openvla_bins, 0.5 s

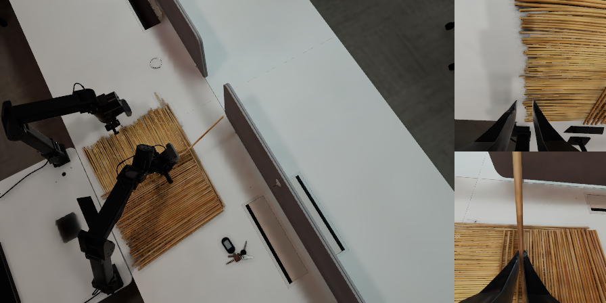R -218 44 1201, 59 -11 80, 51 82 -26, 6. L -501 -123 1274, -1 24 97, 52 83 -20, 26. Camera 1303, -1 -24 -97

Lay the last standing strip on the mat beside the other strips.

80 140 133 109 99 135 0 128 128 128 128 128 128 75
